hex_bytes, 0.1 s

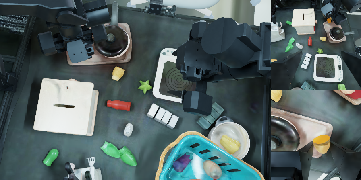R -188 691 305, -11 99 5, -95 -9 -31, 31. L 88 510 159, -62 78 12, 15 -3 99, 86. Camera 768, 0 97 23, 100 0 0

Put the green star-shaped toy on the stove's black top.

800800800800800800B447EB80B9208097197C3000
